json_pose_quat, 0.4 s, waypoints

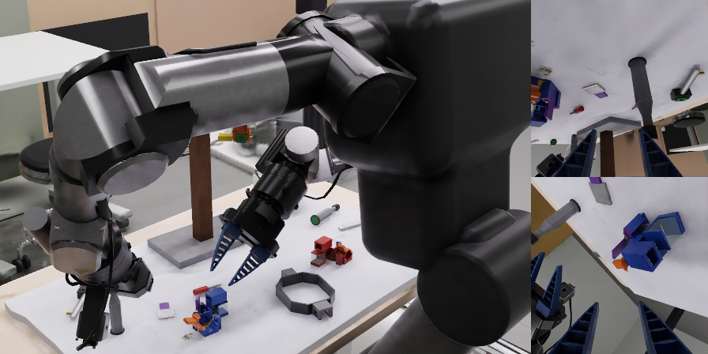R 283 142 102, -8 84 -53, -59 -47 -66, 38. L 350 307 110, 40 -48 -78, 81 58 6, 38. Camera -554 884 768, 65 -65 -40, -71 -70 0
{"right": {"position": [0.283, 0.142, 0.102], "rotation": [0.448, -0.837, 0.255, 0.185], "gripper": 0.038}, "left": {"position": [0.350, 0.307, 0.110], "rotation": [0.306, 0.441, 0.835, -0.124], "gripper": 0.038}}

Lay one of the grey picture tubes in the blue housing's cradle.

{"left": {"position": [0.366, 0.328, 0.088], "rotation": [0.361, 0.306, 0.872, -0.128]}}
